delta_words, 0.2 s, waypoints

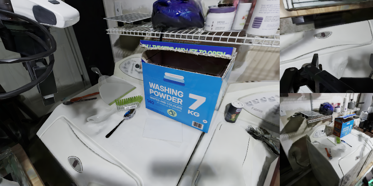R -249 175 272, -28 96 2, -66 -20 72, 85. Camera 451, -4 57 82, 100 7 0

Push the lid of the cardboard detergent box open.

R right 22 up 1 away 9 tipaway 1 cw 1 tipright 4 close 16
